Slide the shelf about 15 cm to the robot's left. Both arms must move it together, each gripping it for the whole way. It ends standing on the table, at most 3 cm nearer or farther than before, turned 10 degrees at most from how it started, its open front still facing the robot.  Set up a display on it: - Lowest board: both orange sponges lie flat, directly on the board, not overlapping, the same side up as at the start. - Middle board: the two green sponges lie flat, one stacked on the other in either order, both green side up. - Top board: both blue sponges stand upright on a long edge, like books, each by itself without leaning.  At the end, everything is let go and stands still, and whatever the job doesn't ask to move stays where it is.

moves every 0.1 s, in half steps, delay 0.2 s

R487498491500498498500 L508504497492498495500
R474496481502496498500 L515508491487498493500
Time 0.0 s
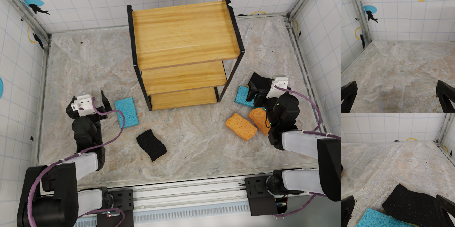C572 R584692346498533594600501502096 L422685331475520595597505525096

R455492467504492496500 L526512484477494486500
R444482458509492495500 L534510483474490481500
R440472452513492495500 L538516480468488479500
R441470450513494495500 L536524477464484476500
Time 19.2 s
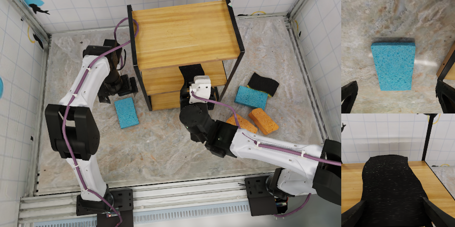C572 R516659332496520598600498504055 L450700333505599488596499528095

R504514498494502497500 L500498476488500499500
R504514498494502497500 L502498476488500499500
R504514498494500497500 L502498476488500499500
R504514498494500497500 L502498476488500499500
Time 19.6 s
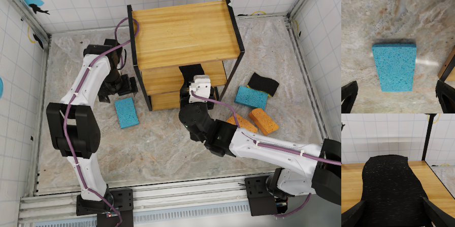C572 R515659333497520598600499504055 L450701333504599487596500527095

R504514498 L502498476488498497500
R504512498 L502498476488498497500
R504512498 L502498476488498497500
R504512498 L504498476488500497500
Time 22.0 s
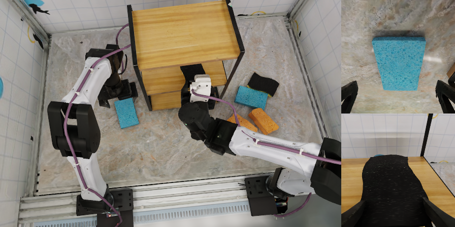C572 R517663334498524597600497503055 L449705328503598481596502527095

R479520526506496503500 L510558499500496496500
R480514522506496503500 L510554499500496496500
R484510517506496503500 L509548495498494496500
R487510511506496503500 L509542493498496496500
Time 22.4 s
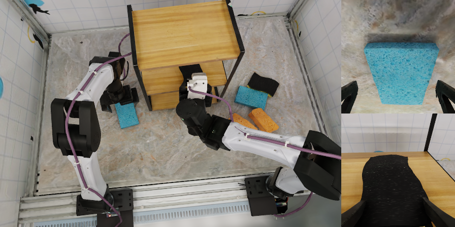C572 R515668338499525597600496502055 L449713327503598481596503527095

R489508507 L509536491496496496500
R491510505 L509532491496496496500
R494512503 L509530491496496496500
R496514502 L509530489496496496500
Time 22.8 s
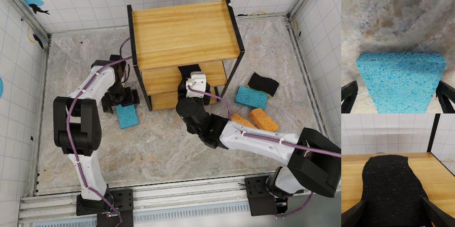C572 R514669340498524597600498503055 L449717327503598482596502527095

R496516502500498496537 L509532489496496496464
R496518502500498496537 L509532489496496496464
R496518502500498496522 L505532486494496499480
R496518502 L502532484494496499492
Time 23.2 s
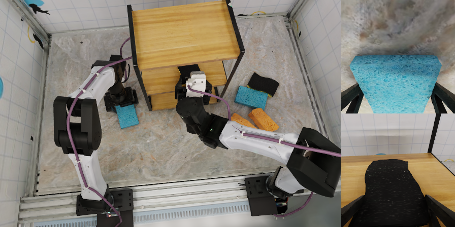C572 R514669340497523597600499503080 L450718328505598483596500527074

R497512492 L502514484494496499492
R498508482 L504498484494496499492
R498504462 L502480484494496499490
R501500444 L502464484494496499490
R506496422 L504440484494496499490
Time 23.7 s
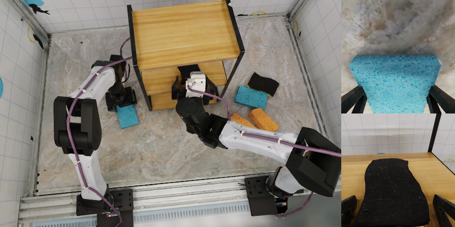C572 R514669340497523597600499503091 L450718328505598483596500527068

R515488409 L503418486494496499490
R521490410503504490469 L504408478496492498490
R524498414504502482469 L507404467498490498490
R524512420505498470483 L511408447496484496490
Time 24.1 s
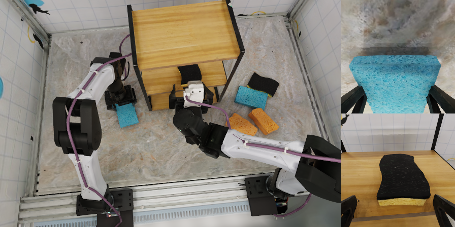C572 R511667330493523597600500507084 L450713328505598481596500527068

R523518426508494463500 L514412439497480494490
R521520430510490457500 L519426426495476491490
R519518433513488451500 L525440412491474489490
R512516435515484447500 L534450403489470487490
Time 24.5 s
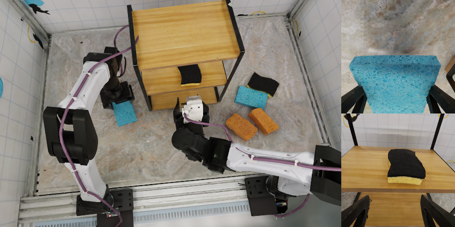C572 R510667318490522597599491513061 L450702325506599485595500532068

R508512438517482447500 L538454403491468485490
R506512440517480449500 L544458402491466485490
R505510444519480452500 L544460404493464485490
R505512444521480452500 L547466406491462485490
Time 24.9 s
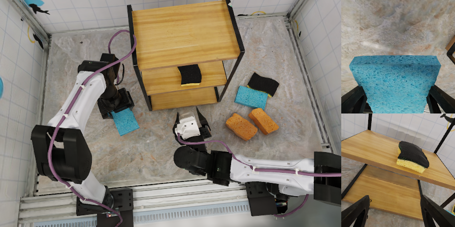C572 R510671309484521596591466523061 L452695314510598485591497542068

R505512446521478452500 L549472408491460485490
R503514446521478454500 L553476413489458485490
R503514448521478454500 L554480417489458485490
R505516446522478456500 L558484425489458485490
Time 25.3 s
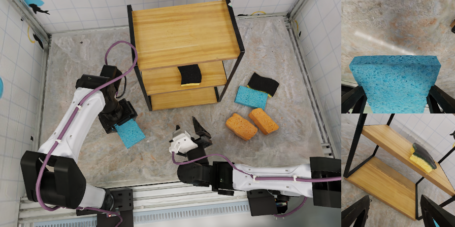C572 R508675300475520595576444532061 L457691302515598486584495555068

R505520446523476454500 L561488432489460487490
R507522446525476454500 L564492442487460489490
R507522448524476456500 L567496450487460489490
R509524447524476456500 L570498461485462490490
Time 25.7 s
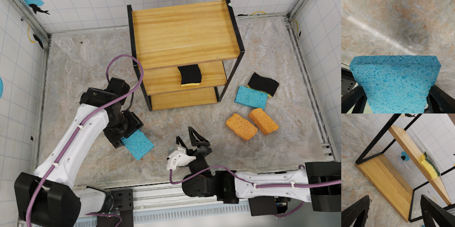C572 R506679292466520592556426537061 L464689291519597485574496567068

R509526447524474456500 L574500465485462490490
R509526447526474456500 L577504473483464492490
R509526449526472456500 L578508480480466494490
R508518463519480468500 L558508486482472494490
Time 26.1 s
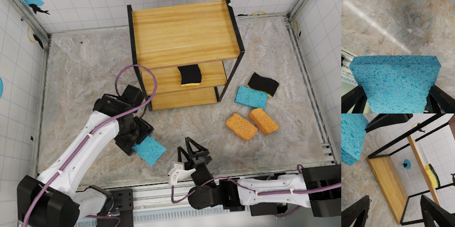C572 R506682284457519588534413535061 L474689285522596483565499576068

R505516464519480470500 L555508493484474496490
R505514466519480472500 L554500499488478495490
R505516464517480473500 L556498499488482495490
R503516464517480473500 L544496500491484493490
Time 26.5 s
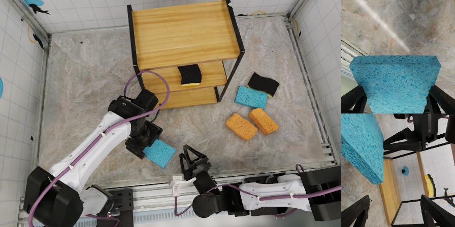C572 R506684278451519585515406530061 L481692283522595478557506582068

R501512466514480475500 L530492501493486491490
R501512468514480475500 L520490498495490491490
R505512474512482479500 L520490498497492492490
R504512476512482481500 L520490498497494492490
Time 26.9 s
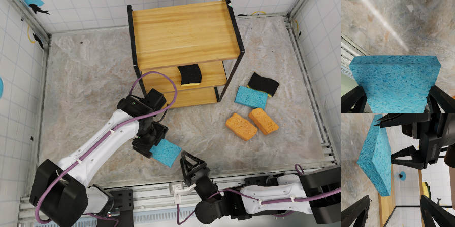C572 R505685274446519582502403524061 L485693283522595477553509584068

R505512474512482481500 L518490498497494490490
R503510472512482481500 L518490498497496492490
R503506474510482485500 L518490498497496492490
R506506480507486491500 L518490498497496492490
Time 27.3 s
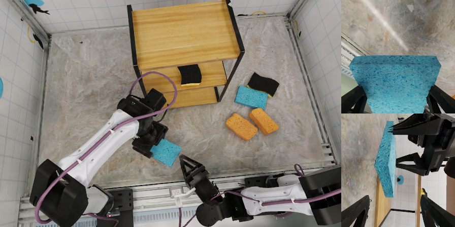C572 R504686272443520579491402519061 L485693283522595477552509585068

R507504487505490494500 L518490498497496492490
R509504489504492496500 L518490498497496492490
R509502489502494500500 L516492498497496492490
R509500489502494500500 L512494497497496494490
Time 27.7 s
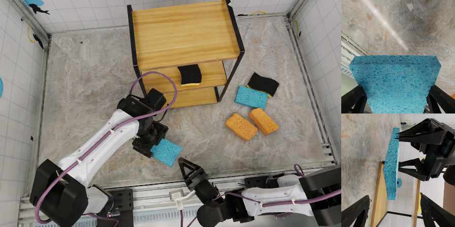C572 R504687270441521578485402516061 L485693283523595477552508585068

R509500489502494500500 L506496499
R509502489 L504498498
R509500489
R509500491
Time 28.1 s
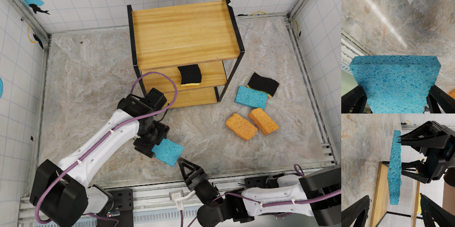C572 R504687270440521577485402515061 L487692283525594476551508586068

R509502491
R509502491
R509500491
R509500491
R509500491
R501502506500496504500
R492502521497494506500
R484500537495496506500
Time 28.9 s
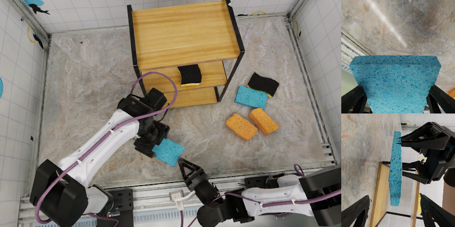C572 R504687270440521577484402515061 L487692283526593476551508586068

R477500546495496508500
R466508541498496504500
R453516530500494502500
R450514519500492500500
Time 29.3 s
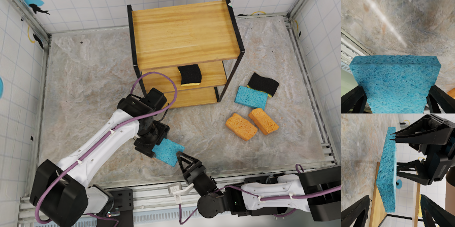C572 R502686276440521577488402517061 L487692283526593476551508586068

R448500513499492506500
R461490508499494508500
R474494503499496506500
R482498502500496504460
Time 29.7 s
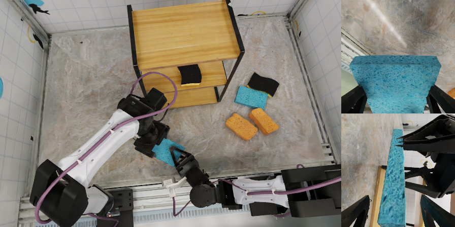C572 R497689280439523576485403518061 L487692283526593476551508586068

R486500503500498504460
R488500503502498504466
R488498503502498504485
R490494503502500504493
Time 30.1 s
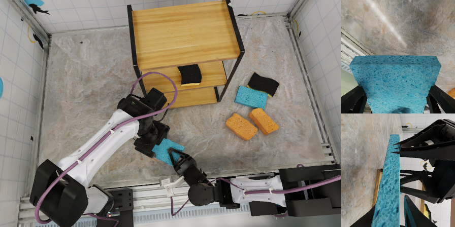C572 R495689280438523575485403518018 L487692283526593476551508586068

R490492503
R490494503
R490494503
R490494503 L500498500500502500529
R490494503 L498498500500502500529
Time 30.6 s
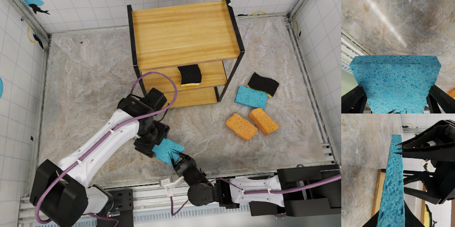C572 R495690280438523575485403518008 L487692283526593476550508586068

R490494503 L498494502500500500519
R494496501 L496488502
R496496502 L491470507
L487452511
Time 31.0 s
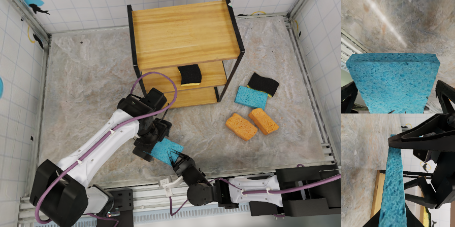C572 R494689280438522575486403517007 L487692283526593476550508586095

L477428514
L467418509
R502486498497502508500 L453424507503508508465
R508472499493506511500 L443438503509512515465
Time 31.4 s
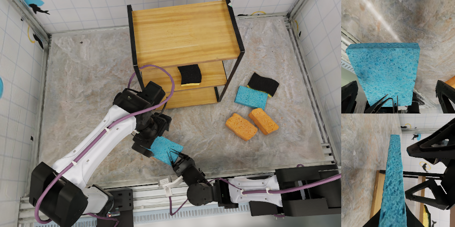C572 R494689280438522575486402517007 L487684287529594480549504587095

R516450498488512519500 L429460503520518524481
R525426494485518527500 L419468510531520529500
R533410495483524530500 L414476518539520530500
R539410496481526530500 L413484524541520530500
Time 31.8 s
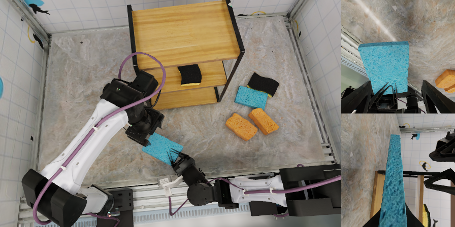C572 R494685280438521576492402520007 L483676290526595485552499585061

R538438498484524521500 L426496521533516527500
R544444502486524517500 L431510523531516529500
R546444502487524515500 L437516532533516527500
R544436500486524517500 L440514536536516526500
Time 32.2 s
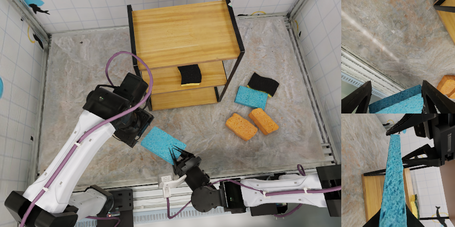C572 R496670280442516580512405528007 L474672292517599500559490580061

R546422502486524523500 L444512541538514526500
R548422505486524523500 L446512543540514526500
R551426509486524521500 L447514545540514526500
R551424511486524521500 L451514545542514526500
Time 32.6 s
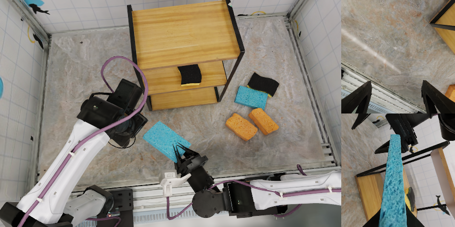C572 R499658280447515583526409533007 L467674294509599512565486575061

R551422513488524521500 L457512548544514526500
R553422515488524521500 L461510550544512526500
R554424521488526521500 L467508551543512528500
R558422526488526523500 L473508554545512529500
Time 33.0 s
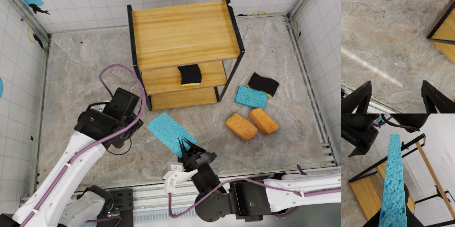C572 R502644282452515587542417537007 L462678297502597525570481568061

R557426530488526523500 L477506552545512529500
R560428540488528523500 L483502553545512529500
R562428548486528523500 L487498555547510529500
R558436546488526521500 L491496553545508529500
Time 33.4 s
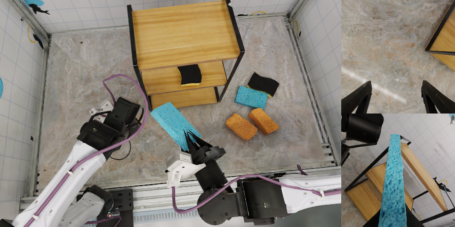C572 R505630284457514589557428539007 L459682300494592539576478561061

R553446551486526521500 L493494552547508531500
R547458555486524519500 L497490552549506531500
R537468552485522515500 L497486550547506529500
R529480557483518514500 L503482551549504529500
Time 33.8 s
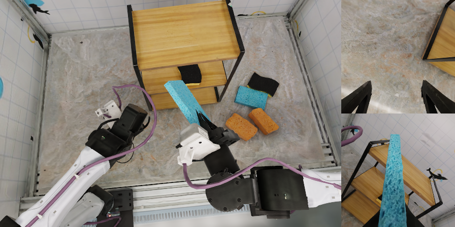C572 R511615292466514593573442535007 L460685304488584553582479552061

R522488562480516516500 L505480553551502529500
R520496560481514514500 L507482547548500527500
R516500564480514516500 L507484547545498529500
R513506568478512518500 L512482545545498531500
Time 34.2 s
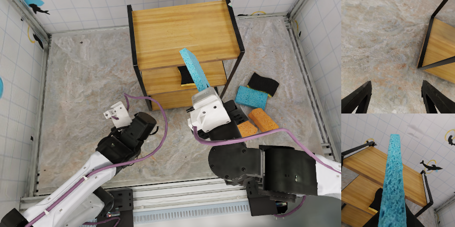C572 R515607303476516596585455529007 L462687308483572567588480544061

R513510570478512516500 L512480541543498530500
R511516571478510518500 L512478537545498531500
R507520571478508518500 L513474535545496531500
R507524571476508518500 L515474534545494531500
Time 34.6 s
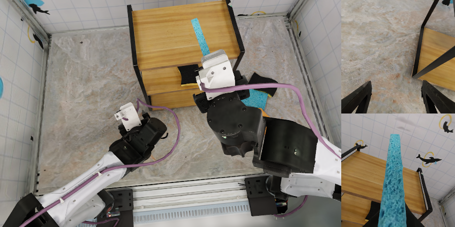C572 R518604316483520596592469523007 L466688312479560577591484537061

R505526575476508520500 L517470532543492530500
R503530569478506518500 L513468527543492530500
R504532559478506516500 L510466521539490528500
R502530540481502512500 L503468514534490521500
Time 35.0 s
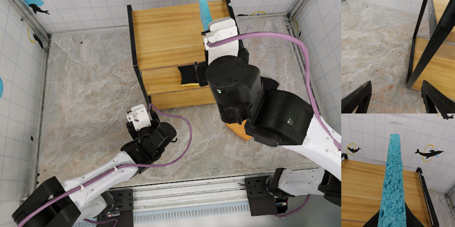C572 R520604330488526596597482517007 L471688315475545586594491532061

R499526530483502510500 L499468512530488519500
R502526524485500509500 L497470508527488517500
R504526522487502507500 L496476504523488516500
R504526518487502505500 L494480501519488516500
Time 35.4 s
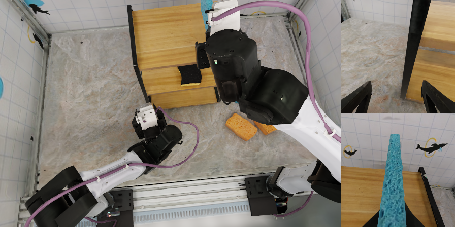C572 R520605339488530595598491515007 L475686318472532591595495531061

R502524516488502503500 L492482499517488514500
R501522514490502503500 L490486499517488514500
R503522512490502503500 L492486499515490512500
R505524513490502501500 L490488497515490512500
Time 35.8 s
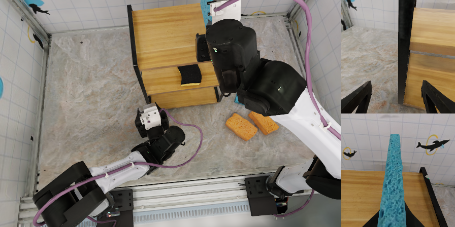C572 R520606343488532594599495514007 L476685319470525592595498532061

R505520511490502501500 L490488497513490511500
R504520504490502501500 L488490495511490509500
R502520500490500499500 L486492495509490509500
R502520496490500497500 L484492494507490507500
